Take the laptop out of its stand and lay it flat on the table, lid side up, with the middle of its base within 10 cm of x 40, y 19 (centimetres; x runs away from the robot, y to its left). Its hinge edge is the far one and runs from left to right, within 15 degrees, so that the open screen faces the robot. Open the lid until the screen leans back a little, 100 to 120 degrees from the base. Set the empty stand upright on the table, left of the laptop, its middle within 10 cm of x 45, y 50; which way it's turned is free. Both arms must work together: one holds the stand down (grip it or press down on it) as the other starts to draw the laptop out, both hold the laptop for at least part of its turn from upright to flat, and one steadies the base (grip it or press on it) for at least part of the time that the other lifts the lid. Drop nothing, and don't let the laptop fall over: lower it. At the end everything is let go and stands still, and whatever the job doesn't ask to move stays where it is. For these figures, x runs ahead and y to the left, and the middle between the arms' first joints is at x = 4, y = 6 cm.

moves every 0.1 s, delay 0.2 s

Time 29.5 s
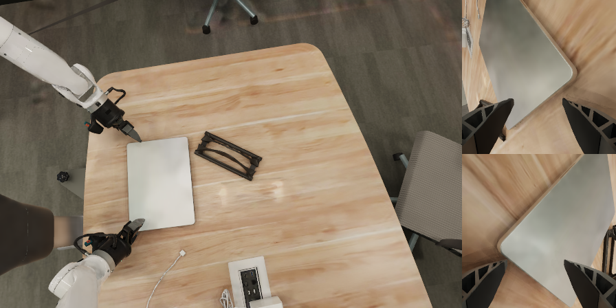C576 R430737247531581550548442565070e433626169 L421734323555569453441572536058e348621362

R507500501493503502500 L492497496497493507500
R506501500494503503506 L493497496498493506500
R507502499494504503506 L494497496497492506500
R507501500495504502500 L492498496497493506500
R506501500496503502500 L492499496498495505500
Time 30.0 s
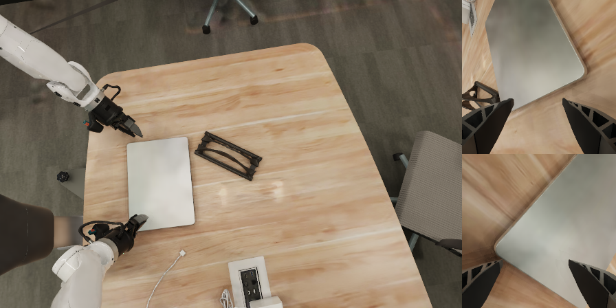C576 R430737248525590537558456569081e435624174 L422730325556571458430568521058e350615361

R506502499496503501500 L492499496498495505500
R506502498496503501500 L492500497498495505500
R505502498496502502500e502495510 L492500497498495505500
R505502498496502501500e502494511 L492501496498495505500
R506502498497502500500 L492501496499496504500
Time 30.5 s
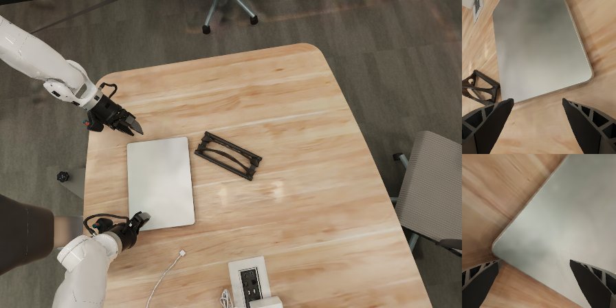C576 R431738248521593529563464569082e436623177 L423728326557573461424564511058e350611360

R505502498497502501500 L492502496499497504500
R505501498498502500500 L491503496499498504500
R506501499498502500500 L492502495499498503500
R505502498497502500500 L492501495498497504500
R505502499497502500500 L491502496498496504500
